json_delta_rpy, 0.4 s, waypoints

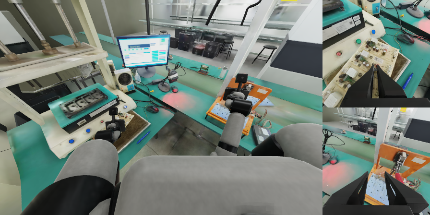R 552 -351 274, 88 -35 -33, -33 -94 11, 42. L 451 329 99, 77 9 -63, 11 -99 -2, 8. Base. Camera 63 59 640, 70 1 -72, 1 -100 0

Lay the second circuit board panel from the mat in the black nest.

{"right": {"position": {"x": 22.5, "y": 31.5, "z": -9.7}, "rotation": {"roll": -4.5, "pitch": 1.3, "yaw": 9.1}, "grip": 0.39}, "left": {"position": {"x": 19.3, "y": -15.7, "z": 39.3}, "rotation": {"roll": -0.1, "pitch": -0.1, "yaw": -9.8}, "grip": 0.00}, "base": {"forward": -0.1, "left": 0.1, "turn_left": 0.0}}
